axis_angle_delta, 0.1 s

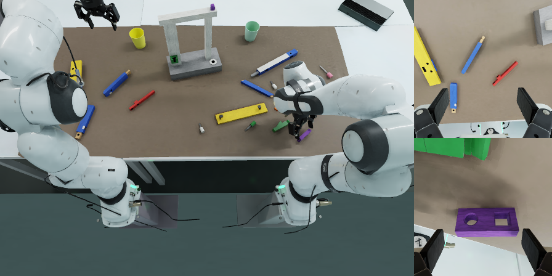R 228 -442 37, -44 -34 -83, 62 -79 0, 87. L 553 404 335, -2 2 -100, -9 -100 -2, 88. Camera -226 3 1034, 40 0 -92, -1 -100 0

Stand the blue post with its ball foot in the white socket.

right position: 0.2 -0.2 -1.3; rotation: 0.36 -0.82 -0.45 0.8; gripper: 8.8
